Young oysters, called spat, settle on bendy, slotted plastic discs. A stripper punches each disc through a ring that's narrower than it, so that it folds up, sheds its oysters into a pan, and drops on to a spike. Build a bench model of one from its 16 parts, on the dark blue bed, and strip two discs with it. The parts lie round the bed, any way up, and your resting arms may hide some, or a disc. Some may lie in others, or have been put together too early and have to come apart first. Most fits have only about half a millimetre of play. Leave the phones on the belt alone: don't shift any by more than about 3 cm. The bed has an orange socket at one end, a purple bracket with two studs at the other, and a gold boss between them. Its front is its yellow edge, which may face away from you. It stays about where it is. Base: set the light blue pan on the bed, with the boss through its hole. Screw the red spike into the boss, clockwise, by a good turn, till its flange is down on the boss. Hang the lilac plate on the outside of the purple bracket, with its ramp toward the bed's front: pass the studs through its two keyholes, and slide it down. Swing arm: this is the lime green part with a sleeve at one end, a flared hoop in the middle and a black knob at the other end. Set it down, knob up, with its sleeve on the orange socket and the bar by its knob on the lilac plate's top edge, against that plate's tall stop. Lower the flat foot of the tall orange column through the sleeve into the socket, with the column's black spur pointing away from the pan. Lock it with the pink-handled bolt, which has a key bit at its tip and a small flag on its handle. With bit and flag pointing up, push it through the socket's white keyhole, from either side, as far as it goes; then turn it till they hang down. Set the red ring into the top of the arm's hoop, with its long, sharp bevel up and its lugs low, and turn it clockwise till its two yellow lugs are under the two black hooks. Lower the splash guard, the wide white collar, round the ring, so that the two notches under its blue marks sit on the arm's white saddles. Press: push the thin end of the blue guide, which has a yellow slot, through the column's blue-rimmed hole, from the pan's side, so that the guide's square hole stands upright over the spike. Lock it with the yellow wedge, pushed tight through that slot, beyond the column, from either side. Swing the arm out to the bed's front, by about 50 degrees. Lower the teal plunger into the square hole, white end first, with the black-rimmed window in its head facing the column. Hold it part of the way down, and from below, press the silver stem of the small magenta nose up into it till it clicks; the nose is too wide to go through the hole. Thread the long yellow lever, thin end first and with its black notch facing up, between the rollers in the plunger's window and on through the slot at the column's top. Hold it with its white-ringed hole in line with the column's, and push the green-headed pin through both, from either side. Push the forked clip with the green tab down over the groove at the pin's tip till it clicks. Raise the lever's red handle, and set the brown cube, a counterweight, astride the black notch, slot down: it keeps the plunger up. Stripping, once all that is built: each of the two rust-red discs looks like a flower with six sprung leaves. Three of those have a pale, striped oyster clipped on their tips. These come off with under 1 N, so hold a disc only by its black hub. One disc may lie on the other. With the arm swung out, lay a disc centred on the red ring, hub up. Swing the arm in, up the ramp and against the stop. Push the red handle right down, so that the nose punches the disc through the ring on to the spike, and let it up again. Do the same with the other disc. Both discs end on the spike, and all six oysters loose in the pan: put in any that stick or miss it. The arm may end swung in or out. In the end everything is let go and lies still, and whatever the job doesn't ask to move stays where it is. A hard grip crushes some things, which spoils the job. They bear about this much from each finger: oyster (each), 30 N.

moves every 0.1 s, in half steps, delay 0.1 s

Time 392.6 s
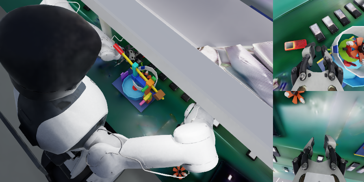C569 R563757276490596474421508560034e542630256 L510755398578561514519498402019e407662411

R500506445507530498500 L440496485501470501490
R498504452504524498500 L456498486501480501490
R500504456504524498500 L458496483501480501490
R500508445507530498500 L441496478501472501490
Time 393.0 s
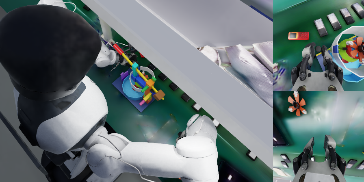C569 R563758267487597480433506574034e542630247 L500754396574561528536500407019e402665412

R499506455504522498500 L458498480500480500490
R499506458503522497500 L460500476499480501490
R501508446506530497500 L447496469500472500490e539498496
R497508453504524498500 L461500474500480500490e552476497
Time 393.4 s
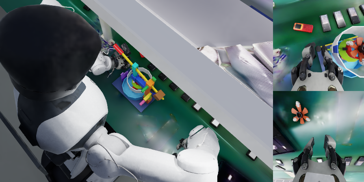C569 R562760256485598486448504585034e540631238 L490754391567562541553499415019e402669411

R500508456504524496500 L468492478506484500490e566470494
R501510443504530496500 L467494474503482500490
R499508455501522499500 L481496482500490500490
R500508465503520497500 L487500488500494500490e521498495
